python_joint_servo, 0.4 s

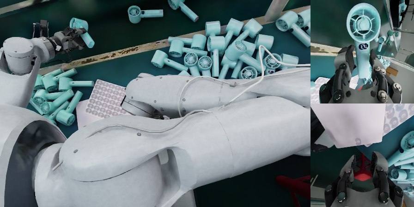R joints -48 -14 4 -136 -46 16 71, 155 -263 82, 1 -5 -100, 81 -58 4, 35. L joints 69 -90 -68 -86 22 37 -35, 506 -3 135, 56 -53 -64, 36 -53 76, 31. Camera 12 -343 800, 24 14 -96, -15 -97 -18
right.servo_j([-0.835, -0.240, 0.074, -2.374, -0.797, 0.287, 1.231])
right.gripper.move(0.035)
left.servo_j([1.197, -1.577, -1.190, -1.494, 0.381, 0.651, -0.619])
left.gripper.move(0.031)

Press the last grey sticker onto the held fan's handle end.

right.servo_j([-0.863, -0.254, 0.044, -2.320, -0.808, 0.203, 1.157])
left.servo_j([1.207, -1.637, -1.288, -1.488, 0.337, 0.711, -0.575])
left.gripper.move(0.009)
